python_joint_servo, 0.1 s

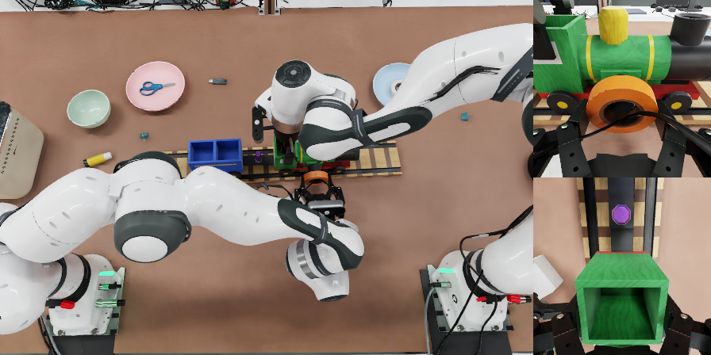R joints 8 32 50 -114 -32 131 -17, 352 -35 103, 0 0 -100, 100 3 0, 73. L joints -66 62 -29 -87 102 85 -143, 280 -122 57, 97 3 -25, 3 -100 1, 73. Camera -94 16 1035, 36 1 -93, -1 -100 -1
right.servo_j([0.133, 0.560, 0.866, -1.982, -0.558, 2.293, -0.294])
right.gripper.move(0.073)
left.servo_j([-1.155, 1.074, -0.513, -1.518, 1.785, 1.492, -2.492])
left.gripper.move(0.073)

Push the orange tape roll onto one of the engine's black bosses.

right.servo_j([0.132, 0.563, 0.863, -1.986, -0.560, 2.295, -0.294])
right.gripper.move(0.033)
left.servo_j([-1.136, 1.065, -0.514, -1.526, 1.786, 1.509, -2.483])
left.gripper.move(0.032)
